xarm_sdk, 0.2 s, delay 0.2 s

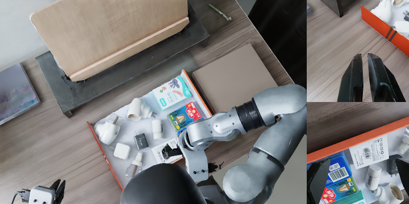R 137 -92 88, -5 22 -97, 31 93 20, 80. L 204 210 114, 60 -56 -58, -68 -74 2, 7. Camera 90 13 975, 22 -11 -97, -46 -89 0
right.set_servo_cartesian([137.4, -92.5, 88.1, 168.6, -6.8, 162.7])
right.set_gripper_position(835)
left.set_servo_cartesian([204.5, 209.7, 113.6, 178.5, -54.9, -41.4])
left.set_gripper_position(72)

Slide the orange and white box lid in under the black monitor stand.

right.set_servo_cartesian([122.1, -83.9, 81.9, 174.3, -11.0, 168.8])
right.set_gripper_position(850)
left.set_gripper_position(68)
